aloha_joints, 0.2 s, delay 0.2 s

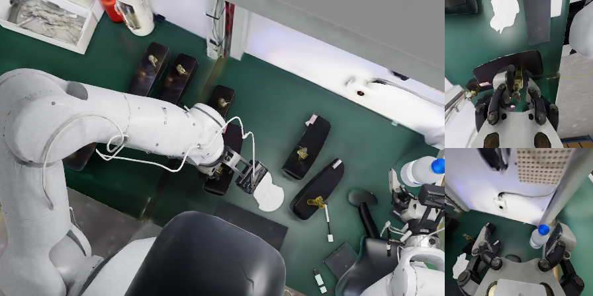R joints -86 -76 121 -128 -50 -26 60, 458 -347 270, 94 24 -25, 25 -97 -1, 120. L joints 127 77 -124 -117 -7 -25 -20, 295 60 165, -9 -22 -97, -98 19 5, 15. Camera 187 2 1227, 15 7 -99, 41 -91 0
[2.211, 1.347, -2.166, -2.040, -0.121, -0.433, -0.343, 0.12, -1.506, -1.333, 2.116, -2.227, -0.866, -0.448, 1.039, 1.00]

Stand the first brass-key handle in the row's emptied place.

[2.114, 1.207, -2.075, -2.259, 0.002, -0.379, -0.313, 0.00, -1.506, -1.333, 2.116, -2.227, -0.866, -0.448, 1.039, 1.00]
